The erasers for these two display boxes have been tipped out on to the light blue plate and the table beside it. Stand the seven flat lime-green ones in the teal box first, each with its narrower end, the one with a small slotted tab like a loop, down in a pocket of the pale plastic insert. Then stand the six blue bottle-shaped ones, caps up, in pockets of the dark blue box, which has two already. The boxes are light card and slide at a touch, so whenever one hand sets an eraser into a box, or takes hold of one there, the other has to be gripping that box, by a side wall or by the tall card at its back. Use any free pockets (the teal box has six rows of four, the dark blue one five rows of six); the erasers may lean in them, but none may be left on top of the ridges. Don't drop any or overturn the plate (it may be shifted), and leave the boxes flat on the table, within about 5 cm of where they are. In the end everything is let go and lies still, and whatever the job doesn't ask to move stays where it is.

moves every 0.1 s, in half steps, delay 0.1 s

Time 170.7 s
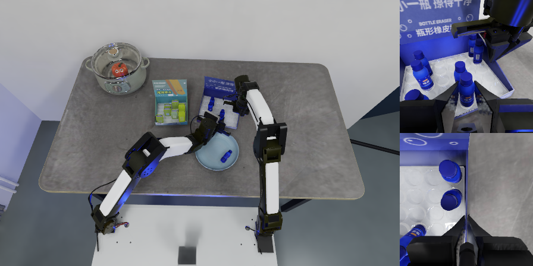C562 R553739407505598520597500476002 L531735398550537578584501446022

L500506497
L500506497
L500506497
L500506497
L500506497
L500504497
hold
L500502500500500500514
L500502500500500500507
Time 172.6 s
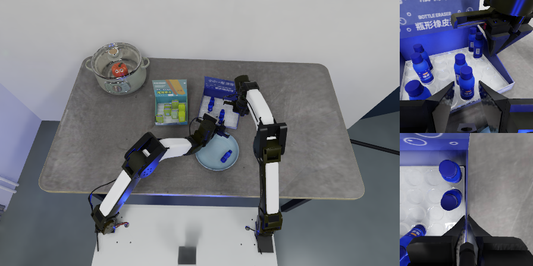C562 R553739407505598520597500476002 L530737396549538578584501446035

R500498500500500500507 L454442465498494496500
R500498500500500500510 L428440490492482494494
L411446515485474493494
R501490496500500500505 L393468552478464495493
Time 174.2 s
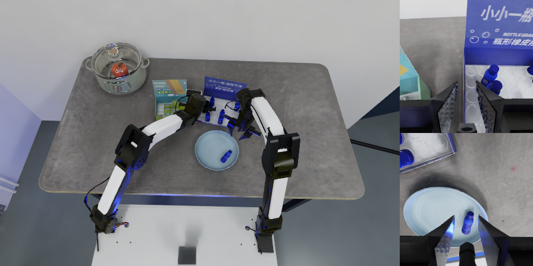C562 R543729366481597482585507448033 L507730417522556579597493478027

R476508444472520506500
R488502470486512501500
R497498482493506499500
R500496490
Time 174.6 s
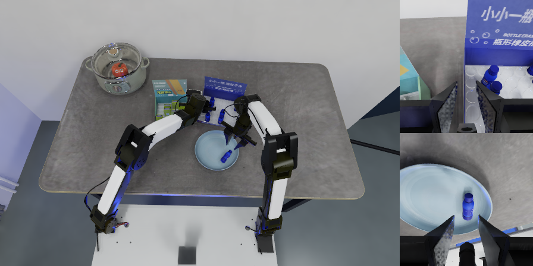C562 R538731358475592471578502438033 L507730417522557579597492478027

R500498490
R500498490
R502498491
R502498491
R502498491
R502498491
R502498491
R502498491
R501498493
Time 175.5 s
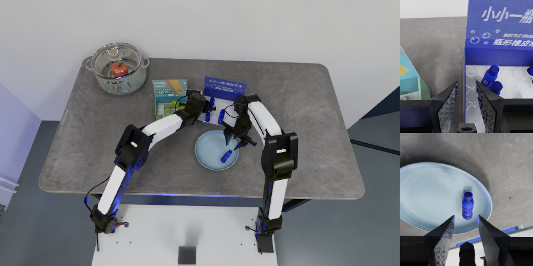C562 R538731357475592471578502437033 L507730417522557579597492478027

R502498494
R501498496
hold
hold
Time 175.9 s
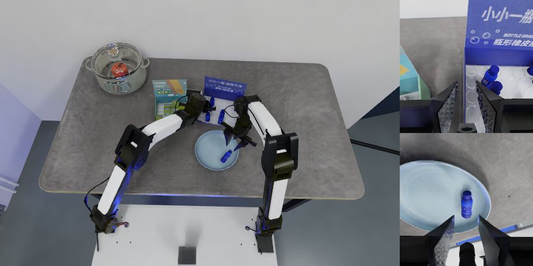C562 R538731356475592470578501437033 L507730417522557579597492478027

hold
R500512497 L500500503499500502500
R498522496 L501502506497500503500
R494542495 L500508513494500508495
R492554494501500498500 L502514517488500511495
R489554494 L502520523486502514494
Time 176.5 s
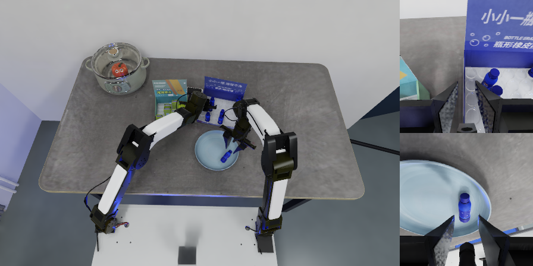C562 R538736354476592469578500437033 L508730419521559578597493479024

R488548496 L502524523486502514500
R491536498 L502526520488502511500
R496526499 L499528517490500510500
R499516502 L500524516495500506500
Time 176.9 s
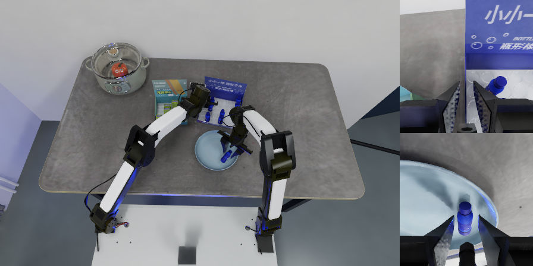C562 R536742353476592470578500437033 L509732424518564574598497479019

R499510502 L501522511
R499508502500500500483 L501514508
R500508500500500500483 L502508507
R500504500500500500482 L500504503
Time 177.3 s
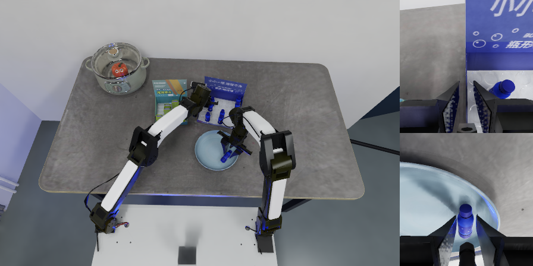C562 R536744353476592470578500437027 L509736426516567573598499479019

R499502502500500500487
R502502501498500499488
R500502500498500499489
R500502500500500500489
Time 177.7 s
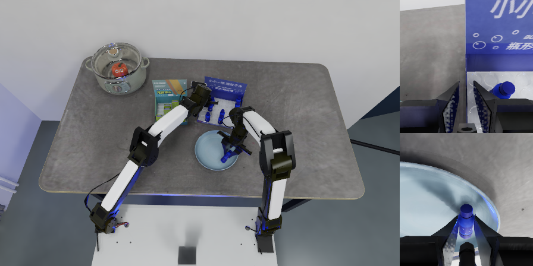C562 R536744353476592470578500437021 L509736427516566573598499479019

hold
hold
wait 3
R500494503 L502500501500500500491
R500484503 L502498501500500500491
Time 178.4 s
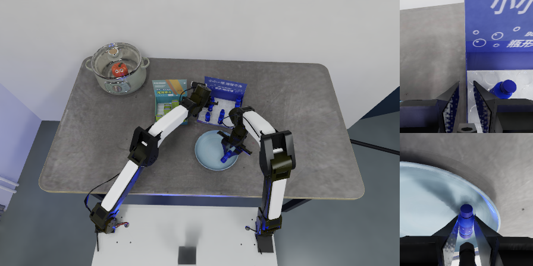C562 R536744353476592470578500437021 L509736427516567573598500479017

R504468511516492500490 L500498500500500500492
R507456516530484501490
R513448534558470501490
R518450548575460499490
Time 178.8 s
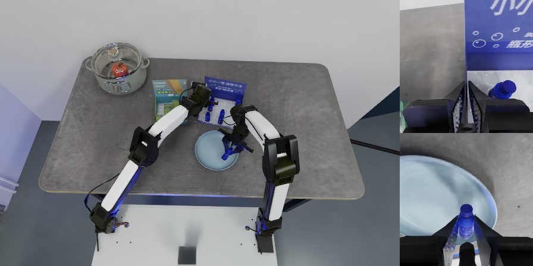C562 R537738355476595481581509442021 L509736427516567573598500479005

R522452565593454493490 L500500500500500500495
R521454576603452488490 L500500500500500500495
R521458582609456480490
R520458586613460476490
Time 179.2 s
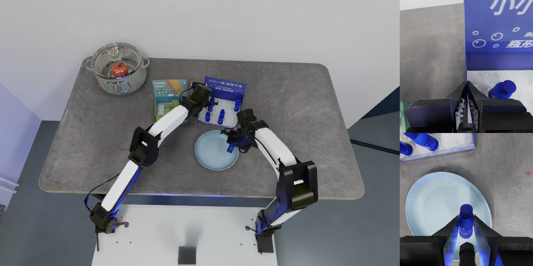C562 R540731361479595521592527471021 L509736427516567573598500479002

R520460589613470468490
R521456592613478466490
R514460599598486469490
R508462604584492473490
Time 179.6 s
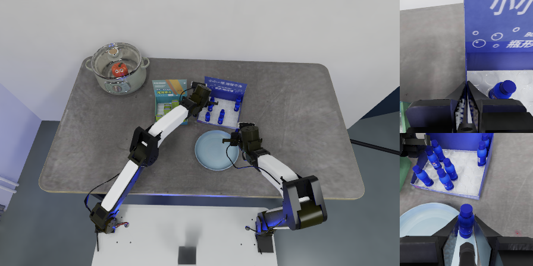C562 R545729375485564575599514509021 L509736427516567573598500479002

R503474595558498483490
R500484582536500491490
R499486558521500496490
R499492536513500500490
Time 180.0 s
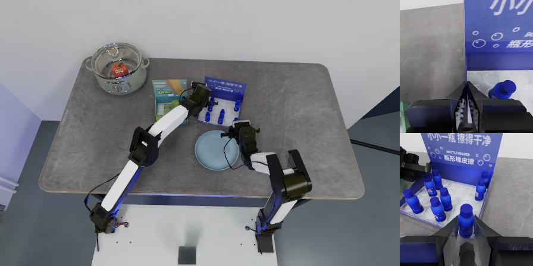C562 R545729390488541590599500513021 L509736427516567573598500479002

R499490517508500499490
R498488512506500499490
R501486508506500499490
R501490506
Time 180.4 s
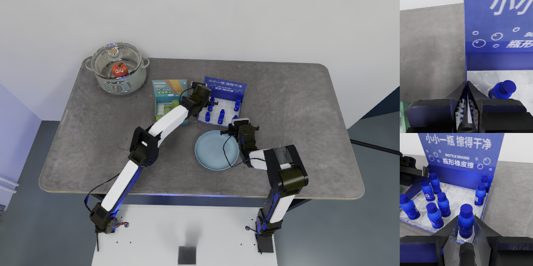C562 R545729392488539591599500513021 L509736427516567573598500479002

R501490506
R501492506
R501492506
R501490506
R501490506
R501490506
R501490506
R501492506
R502492504
R500494503
R500496503
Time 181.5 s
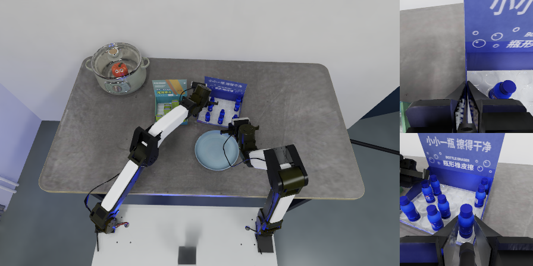C562 R545729393488538592599499513021 L509736427516567573598500479002

R500496503
R500496503
R500496503
R500496503
R500496503
R500496503
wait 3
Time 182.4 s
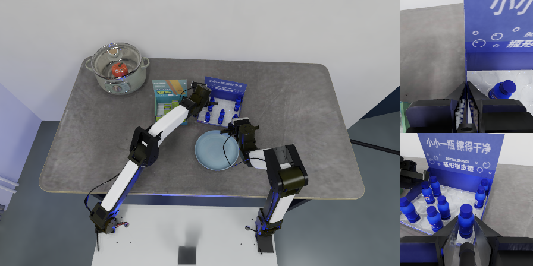C562 R545728393488538592599499513021 L509736427516567573598500479002

hold
R500506500
R503514500
R503524500
R503530500
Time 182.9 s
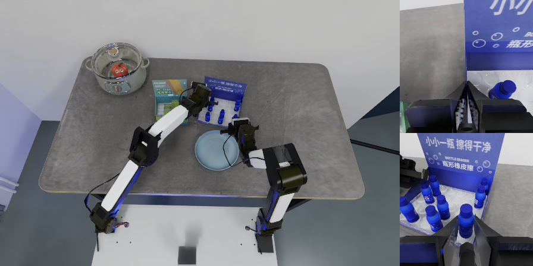C562 R545730393488537592599499513021 L509736427516567573598500479002

R500528497
R500522497
R498516499
R498514499
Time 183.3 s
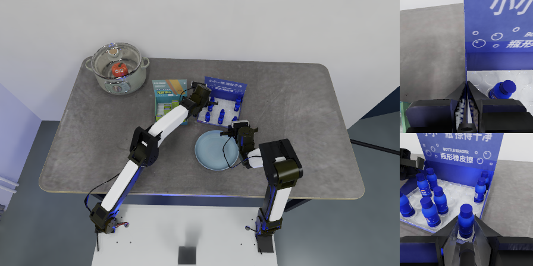C562 R545734393489537592599499513021 L509736427516567573598500479002

R500508497
R500504497
R500504497
R500504497
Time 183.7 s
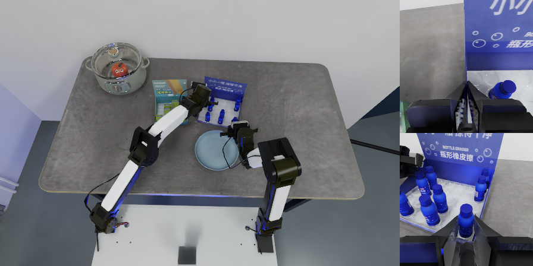C562 R545735394489537592599499513021 L509736427516567573598500479002

R500504497
R500504497
R498504496
R498502496
hold
R498500499499500502514
R498502499499500502506
hold
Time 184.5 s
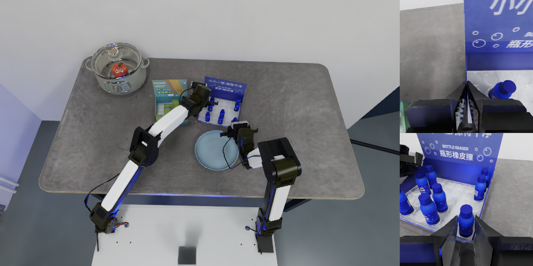C562 R546736393489537592599499513026 L509736427516567573598500479002

hold
hold
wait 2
R500500497500500500507
R500500497500500500507
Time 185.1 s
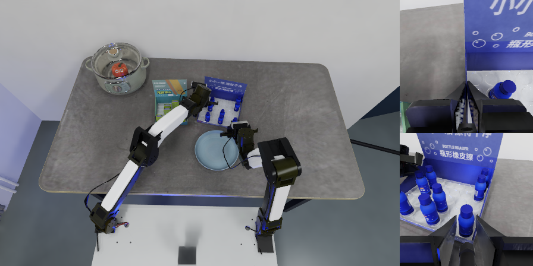C562 R546736393489537592599499513028 L509736427516567573598500479002

R500494487500500500506
R501488480
R504474460 L500498500500500500514
R509464445 L500500500500500500505
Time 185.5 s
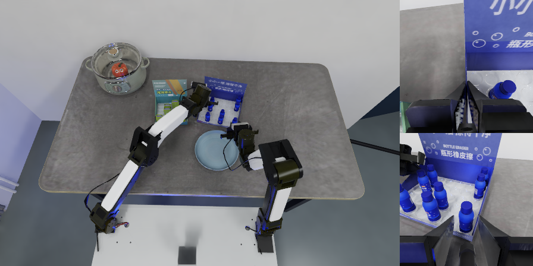C562 R546735390488538592599499513034 L509736427516567573598500479003

R521452424 L500498500500500500506
R531446412
R538452415 L498496499500502500510
R539462423 L500496497500502500507
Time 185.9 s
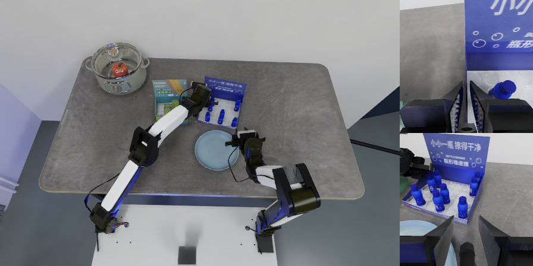C562 R550724376489536593599499512034 L509737427516567573598500479011

R528478443 L497484487
R519486461 L495472478
R508498481 L486454457
R503500493 L478444441
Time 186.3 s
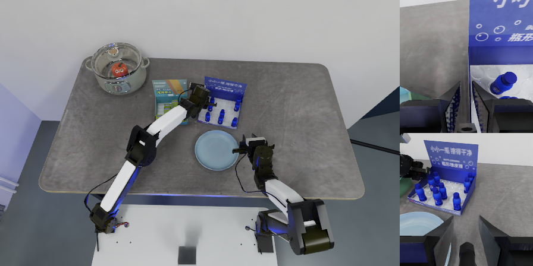C562 R555719366489536592599500512034 L507735423516568571598500479016

L469440434
L465442435
L469458452
L480470468
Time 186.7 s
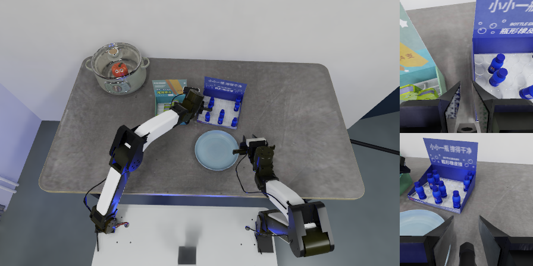C562 R556720366489537592599500512034 L500726411516567572598500478016

L490486484
L498492493
L501494498
L503492500
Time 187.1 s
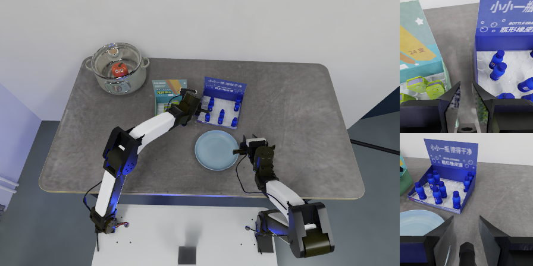C562 R556720366489537592599499512034 L498724408517567572598499478016

L502492501
L502492501
L502492501
L502492501
L502492501
L500494500
L500496500
hold
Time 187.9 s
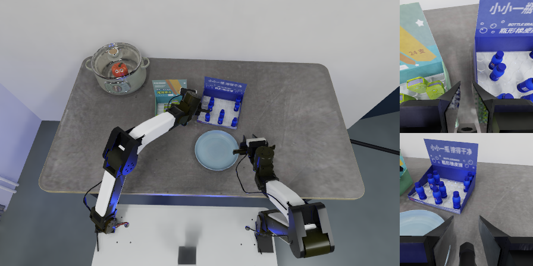C562 R556720366489537592599499512034 L498723408517567573598499478016

hold
hold
hold
hold
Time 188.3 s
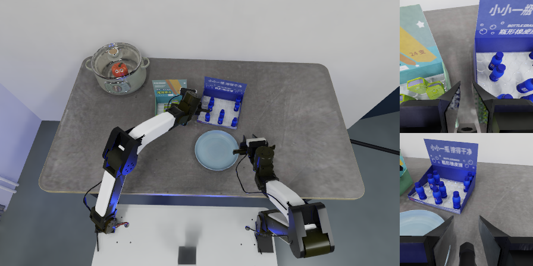C562 R556720366489537592599499512034 L499723408517566573598499478016

hold
hold
hold
hold
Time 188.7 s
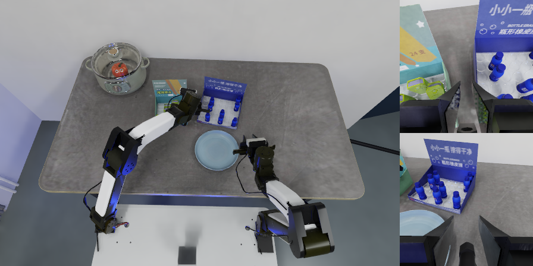C562 R556720366489537592599499512034 L498723408517566573598499478016

hold
hold
hold
hold
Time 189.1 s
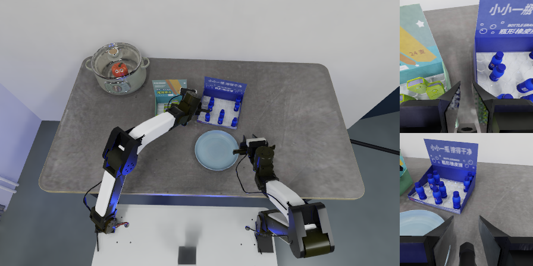C562 R556720366489537592599499512034 L498723408517566573598499478016

done
